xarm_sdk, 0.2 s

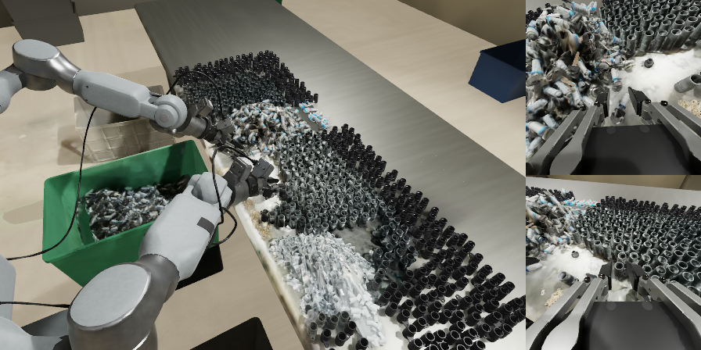R 758 64 62, 77 28 -57, 34 -94 0, 27. L 722 280 28, 67 -3 -74, -13 -99 -8, 32. Camera 447 -501 765, 29 63 -72, 91 -42 0
right.set_servo_cartesian([758.4, 64.1, 61.5, 180.0, -55.0, 20.0])
right.set_gripper_position(229)
left.set_servo_cartesian([721.5, 279.8, 27.8, -174.0, -41.5, -11.7])
left.set_gripper_position(273)

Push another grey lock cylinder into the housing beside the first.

right.set_servo_cartesian([758.4, 64.1, 61.5, 179.9, -54.9, 20.1])
right.set_gripper_position(224)
left.set_servo_cartesian([730.4, 280.1, 33.3, -177.9, -42.3, -4.7])
left.set_gripper_position(274)
